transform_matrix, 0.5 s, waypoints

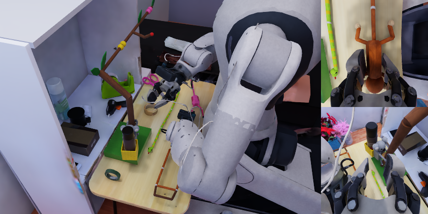R 312 77 243, 46 78 -41, 88 -47 8, 31. L 205 44 18, 12 -54 -84, -99 0 -14, 33. Camera 53 802 957, 22 -69 -69, -95 -30 0
right matrix: 0.134 0.877 0.462 0.312 0.399 -0.474 0.785 0.077 0.907 0.079 -0.414 0.243; gripper: 0.031
left matrix: -0.078 -0.990 0.117 0.205 -0.844 0.003 -0.536 0.044 0.530 -0.141 -0.836 0.018; gripper: 0.033

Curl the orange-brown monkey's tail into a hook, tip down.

right matrix: -0.088 0.850 0.520 0.319 0.523 -0.405 0.750 -0.001 0.848 0.338 -0.409 0.228; gripper: 0.030
left matrix: -0.011 -0.992 0.126 0.213 -0.858 -0.055 -0.511 0.046 0.513 -0.114 -0.851 0.051; gripper: 0.000
